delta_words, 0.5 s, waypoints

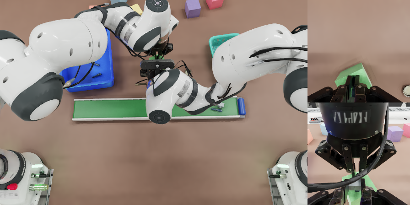R -4 949 518, -3 54 84, 100 0 4, 23. L -2 967 562, 0 100 6, 100 0 3, 8. Camera 1038, -2 94 34, 100 2 0

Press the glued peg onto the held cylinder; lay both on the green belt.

R right 3 up 4 near 1 tipaway 0 close 23 L left 1 down 5 near 2 tipnear 1 close 7
